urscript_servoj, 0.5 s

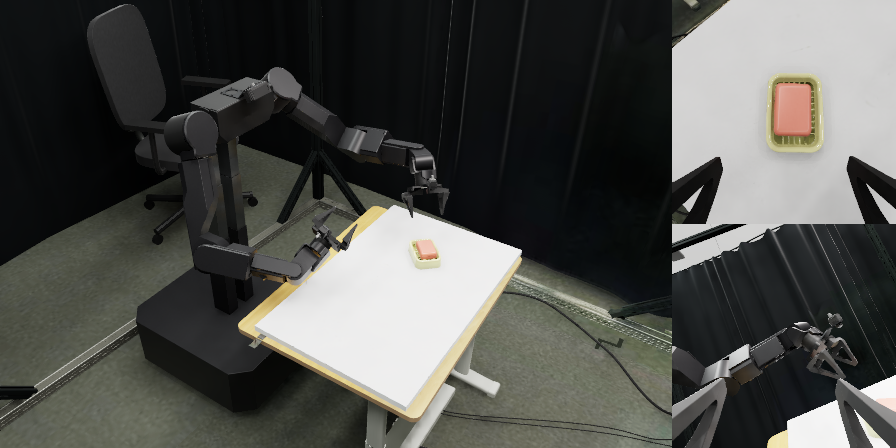R joints -23 17 33 -69 -60 63 -5, 419 -12 200, 22 84 50, 93 -2 -37, 84. L joints 44 -31 -25 63 47 -41 -67, 577 251 135, 39 -41 -82, -73 -68 -1, 99. Camera 1246 -1299 1225, -46 69 -56, 83 55 0
servoj([-0.4038, 0.2911, 0.5797, -1.2104, -1.0447, 1.1040, -0.0954]) # right
rq_move(40) # right
servoj([0.7711, -0.5470, -0.4308, 1.1069, 0.8189, -0.7192, -1.1673]) # left
rq_move(3) # left

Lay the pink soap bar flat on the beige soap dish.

halt
